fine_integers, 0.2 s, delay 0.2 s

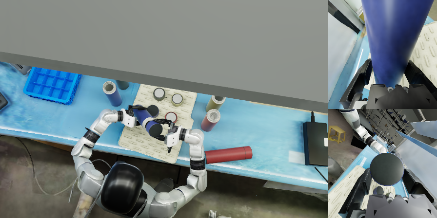R 281 -15 243, -4 98 -18, 78 14 61, 61. L 348 60 119, 40 -82 -40, -82 -12 -56, 62. Camera 53 -124 1328, 28 9 -96, 30 -95 0
28081,-1450,24349,-8518,-18644,-15260,6096,34786,5992,11853,15374,-18920,15454,6206

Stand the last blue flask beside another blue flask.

28561,-1811,24593,-8786,-18389,-15265,2104,35107,6003,12652,15309,-18718,15823,2072
